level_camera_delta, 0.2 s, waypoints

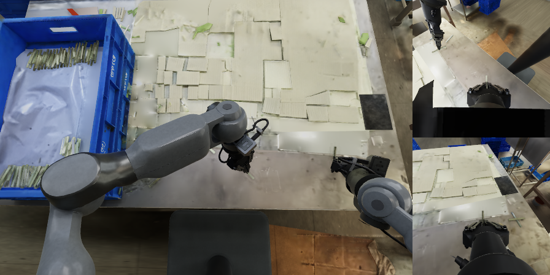R 397 818 164, 11 87 49, 97 0 -23, 5. L 97 817 119, 29 91 -31, -73 -1 -69, 6. Camera 848, -5 96 28, 100 5 0

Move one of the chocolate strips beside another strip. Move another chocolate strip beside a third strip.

R512496478500491499495 L474493516500498500497
